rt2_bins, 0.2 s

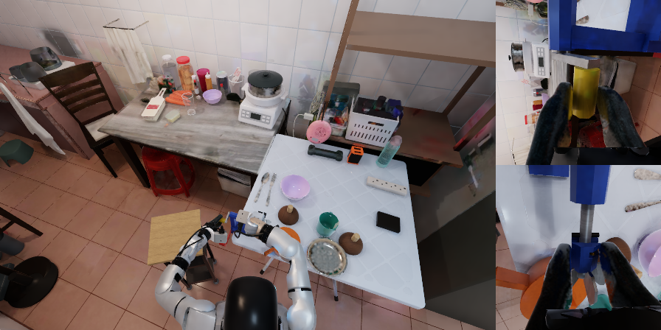R 375 -24 118, 37 -7 -93, 88 -29 37, 24. L 402 151 101, 82 -44 -36, -35 9 -93, 20. Camera -66 -7 1034, 65 4 -76, 4 -100 -2

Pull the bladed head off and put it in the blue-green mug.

0 126 120 128 128 128 128 255 128 128 128 128 128 128 254
